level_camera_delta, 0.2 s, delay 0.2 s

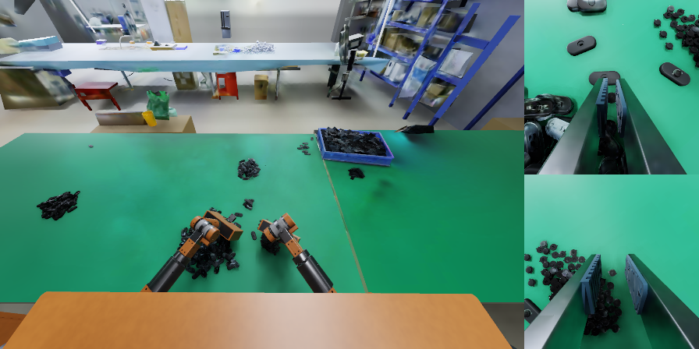R 102 779 370, 26 86 43, 86 0 -51, 24. L -130 794 412, 30 86 41, 81 0 -59, 7. Base. Camera 835, 0 72 69, 100 0 0

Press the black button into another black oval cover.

R500504501500500500499 L501503505500500500496 B500500500
